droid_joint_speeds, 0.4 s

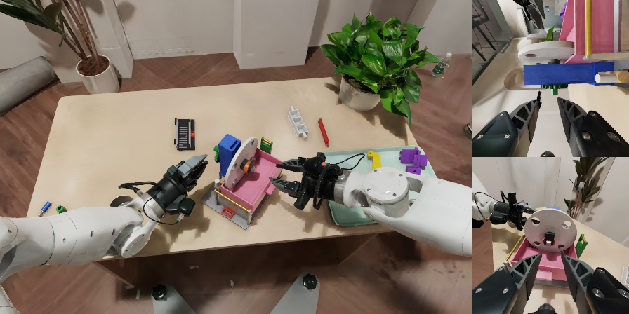R joints -5 -21 -28 -107 65 -7 12, 447 -108 151, 48 76 -45, 86 -50 7, 33. L joints 13 -46 46 -86 7 5 56, 504 84 139, 71 -71 0, 1 1 -100, 27. Camera 83 16 816, 53 -2 -85, -5 -100 0

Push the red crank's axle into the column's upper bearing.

[0.27, 0.16, -0.02, 0.12, -0.21, 0.41, 0.54, 0.64, -0.20, 0.50, 0.03, -0.30, 0.28, -0.15, -0.10, 0.65]
